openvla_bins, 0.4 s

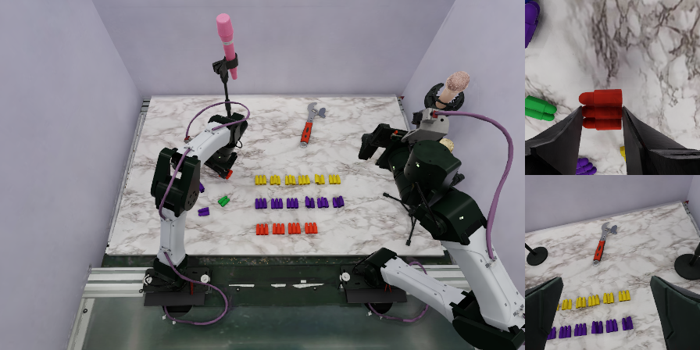R 288 -86 683, 3 -77 63, 98 14 13, 87. L -139 -13 1036, -34 39 85, 38 -77 51, 36. Camera 947, 0 -51 -86

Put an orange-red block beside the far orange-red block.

128 128 128 128 128 128 255 159 141 120 113 165 168 61
